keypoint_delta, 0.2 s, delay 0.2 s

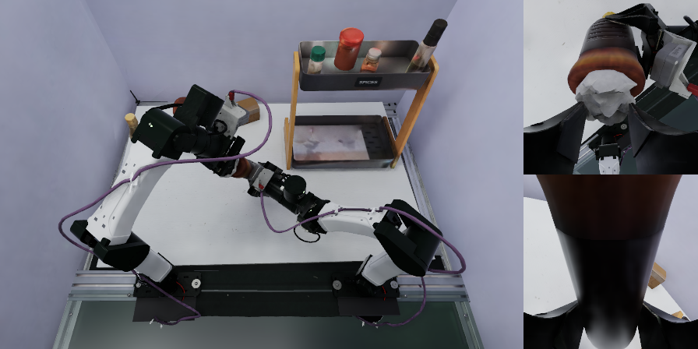R -21 769 466, -75 8 66, 54 -50 68, 54. L -92 621 403, 41 81 41, 75 -5 -66, 49. Camera 949, 0 86 51, 100 0 0

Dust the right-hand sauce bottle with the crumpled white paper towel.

R497493501521467529480507474 L478493516454494559515488497
